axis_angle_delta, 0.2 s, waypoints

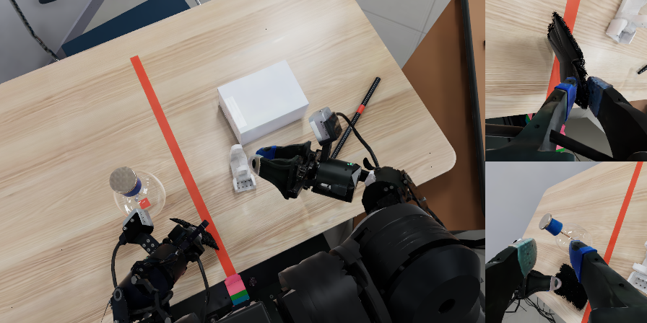R 221 -111 232, 69 69 -21, 37 -60 -71, 28. L 175 32 93, 34 -46 -82, 23 -81 54, 9. Camera 43 -4 872, 27 -13 -95, -43 -90 0

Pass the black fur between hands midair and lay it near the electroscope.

right position: 0.0 0.2 0.0; rotation: 0.41 0.54 0.73 0.5; gripper: 2.8
left position: -2.0 3.8 -3.0; rotation: -0.11 -0.56 0.82 3.5; gripper: 0.0
